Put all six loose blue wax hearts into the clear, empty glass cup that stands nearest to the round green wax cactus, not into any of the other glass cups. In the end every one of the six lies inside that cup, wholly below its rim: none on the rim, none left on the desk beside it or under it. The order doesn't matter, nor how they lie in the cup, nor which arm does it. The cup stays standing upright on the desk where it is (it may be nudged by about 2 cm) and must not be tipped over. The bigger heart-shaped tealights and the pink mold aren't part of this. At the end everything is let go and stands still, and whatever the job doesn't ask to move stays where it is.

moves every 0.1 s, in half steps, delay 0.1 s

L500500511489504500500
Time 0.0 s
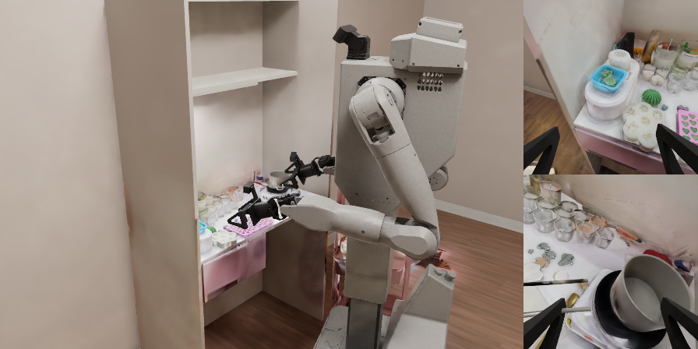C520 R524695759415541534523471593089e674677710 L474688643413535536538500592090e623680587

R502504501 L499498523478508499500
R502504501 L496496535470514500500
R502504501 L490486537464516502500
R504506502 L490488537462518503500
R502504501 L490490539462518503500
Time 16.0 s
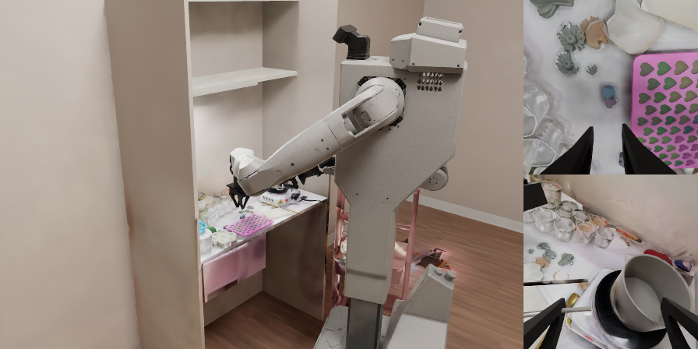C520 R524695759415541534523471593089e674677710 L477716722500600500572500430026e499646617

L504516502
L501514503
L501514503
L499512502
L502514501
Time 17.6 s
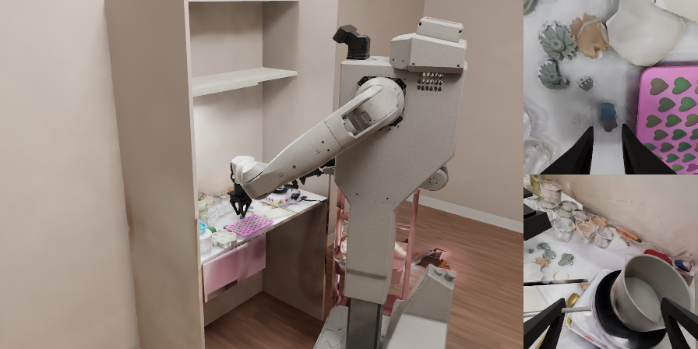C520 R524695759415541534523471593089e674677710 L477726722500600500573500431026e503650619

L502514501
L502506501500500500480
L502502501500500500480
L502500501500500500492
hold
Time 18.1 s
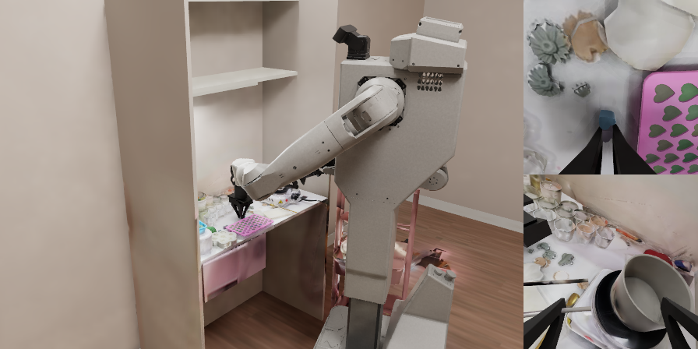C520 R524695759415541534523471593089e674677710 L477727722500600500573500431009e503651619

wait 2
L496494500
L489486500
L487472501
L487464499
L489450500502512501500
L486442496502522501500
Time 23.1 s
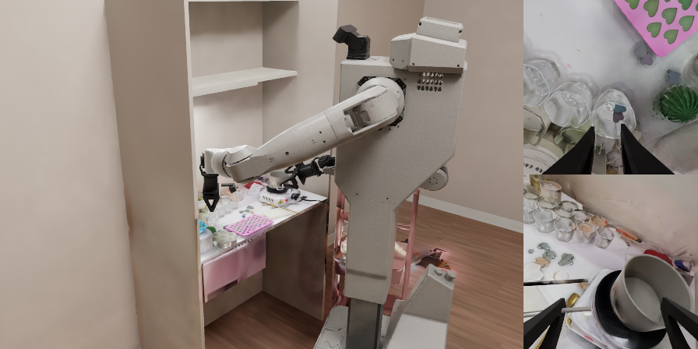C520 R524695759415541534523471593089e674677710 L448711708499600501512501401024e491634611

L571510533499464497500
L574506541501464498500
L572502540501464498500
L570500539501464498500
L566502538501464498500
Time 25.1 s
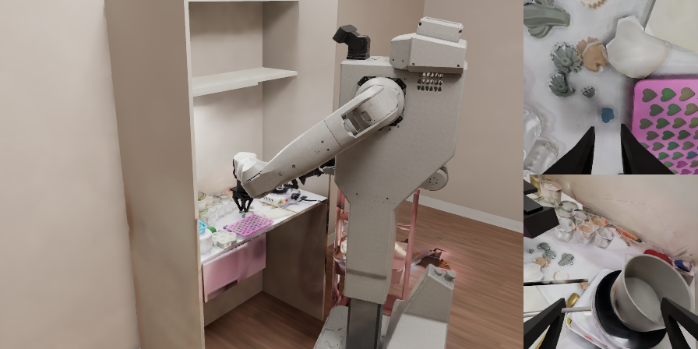C520 R524695759415541534523471593089e674677710 L480721725500600501573500432024e502649620

L502508501
hold
hold
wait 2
L502508501
L502514501
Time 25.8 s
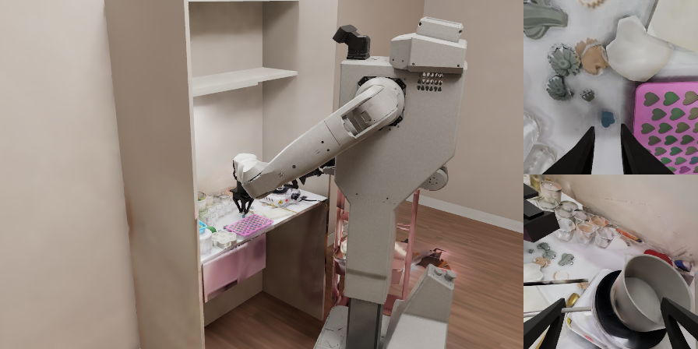C520 R524695759415541534523471593089e674677710 L480723725501600501573500431024e503650620

L502520501
L503522499
L503518499
L503514499
L500508500500500500483
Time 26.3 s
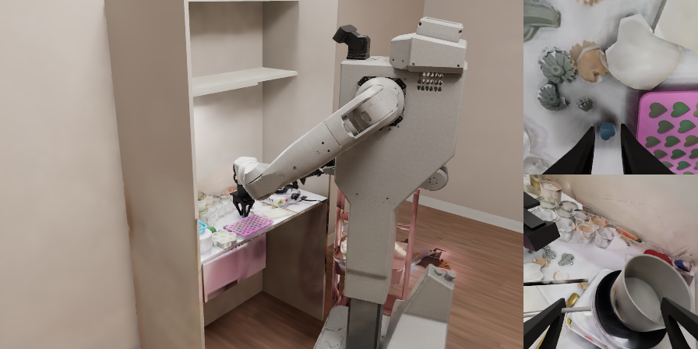C520 R524695759415541534523471593089e674677710 L480727725501600501573500432024e504651621

L500502500500500500483
L500500500500500500493
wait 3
L496492500
L491486500
L491474500
L491464500
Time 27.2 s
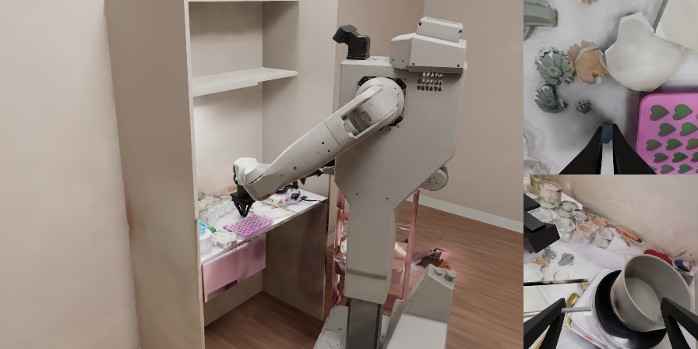C520 R524695759415541534523471593089e674677710 L480727725501600500573500431009e504651621

L490450502500512500500
L488444497500522500500e480476491
L476442490499530502500e474470484
L470446485501534503500
L456456476499536502500
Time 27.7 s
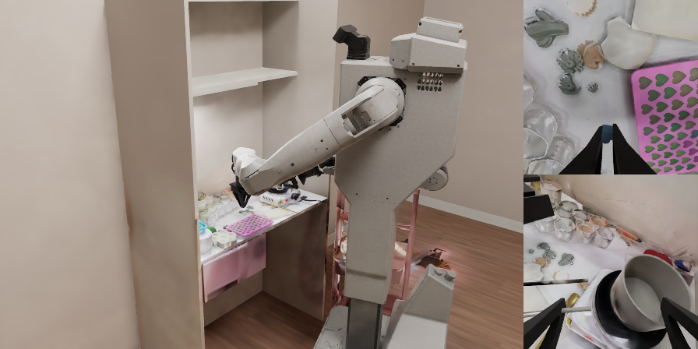C520 R524695759415541534523471593089e674677710 L479715726501600501559500419009e500646620

L446466470499536502500
L435482465500534500500
L428492460500534500500
L446498468497520501500
L450498469497518501500
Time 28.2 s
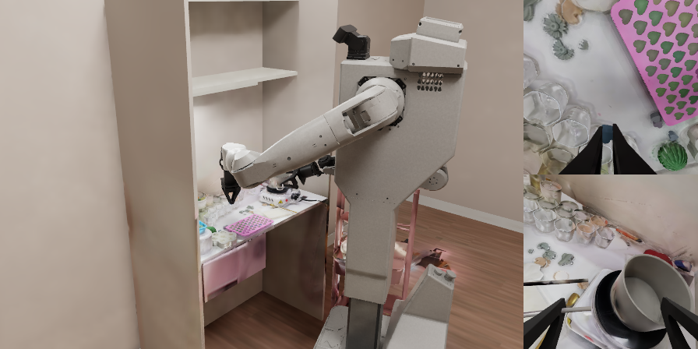C520 R524695759415541534523471593089e674677710 L466709719500600501530500405009e494639616

L442498468500528500500
L455498478500522500500
L452494475500518500500
L451498472500520500500
L451500472500520500500
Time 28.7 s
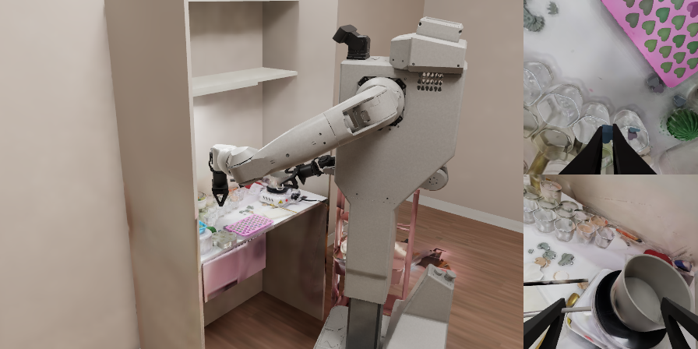C520 R524695759415541534523471593089e674677710 L455710713501600500507500400009e492635613

L467498481499510502500
L475502487499508502500
L481508489500508500500
L480512487500508500500
L484508491
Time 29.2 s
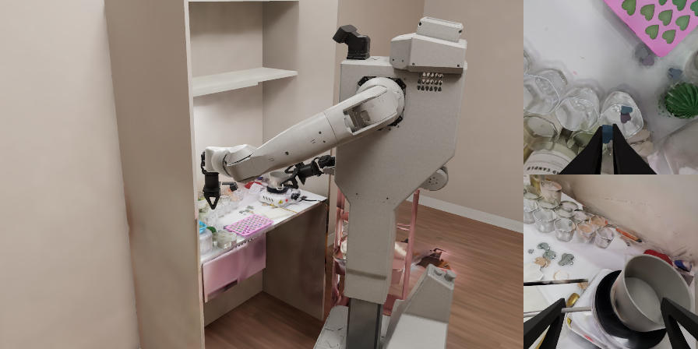C520 R524695759415541534523471593089e674677710 L448711710501600500499500400009e491634612

L493506497
L496508498
L498514499
L500516500
L502516501
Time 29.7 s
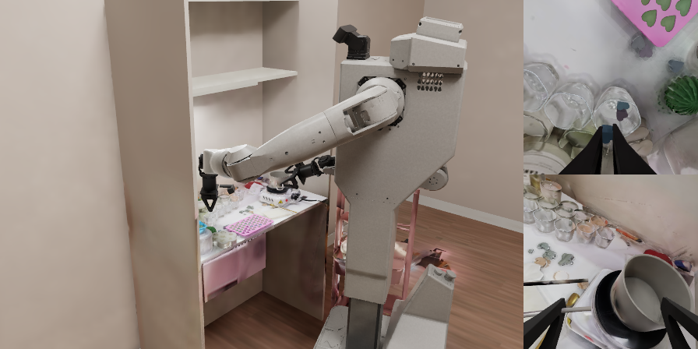C520 R524695759415541534523471593089e674677710 L446713709500600500498500400009e491634612

L503512499
L503506499
hold
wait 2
L499506502
L499512502
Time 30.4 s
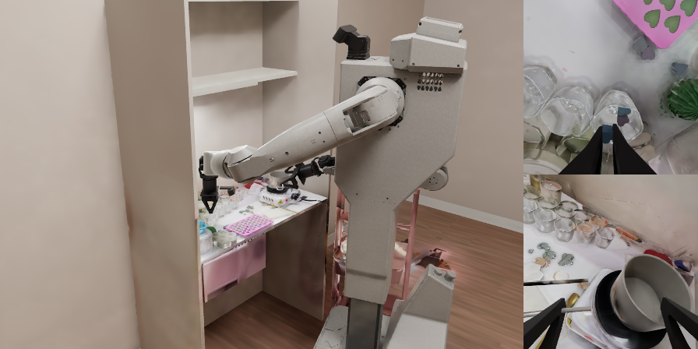C520 R524695759415541534523471593089e674677710 L446715709500600500498500400009e491635613

L502510501500500500518
L504506500500502500518
L503504499500500500511
hold
hold
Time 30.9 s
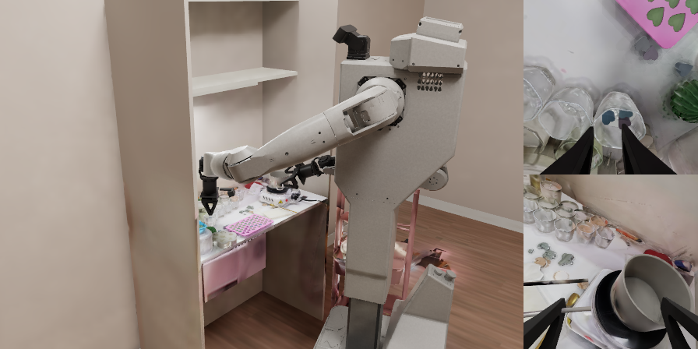C520 R524695759415541534523471593089e674677710 L446716709500600500498500400026e492635613

hold
L502486494
L505470489
L521474468500488500500
L526486441500474500500
L524496434498476499500
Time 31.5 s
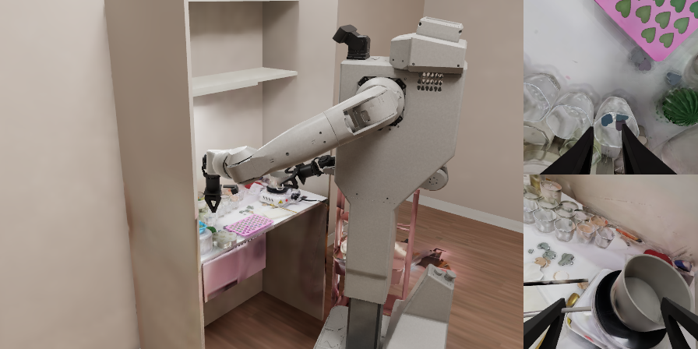C520 R524695759415541534523471593089e674677710 L450712707500600501502501400026e492635609

L529510430499476497500
L535514435499474497500
L536510442499478497500
L519506462498488499500
L507516479
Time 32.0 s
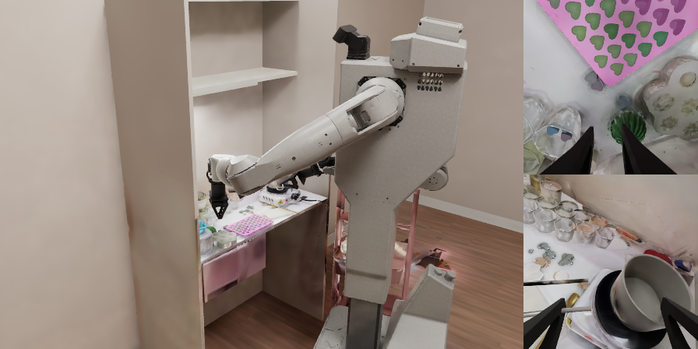C520 R524695759415541534523471593089e674677710 L457714692500600500522500402026e494637593

L504524486500496500500
L507526490e514520493
L507524488e512518492
L510526491
L503520497
